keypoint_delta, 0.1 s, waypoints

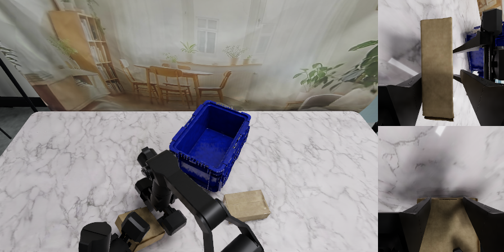R -101 669 246, -21 96 -18, 64 -1 -77, 52. L -144 637 190, 31 65 69, 54 -72 44, 50. Camera 707, 0 73 69, 100 0 0

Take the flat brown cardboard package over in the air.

R498501500504499494499499502 L502498501488514492508488508
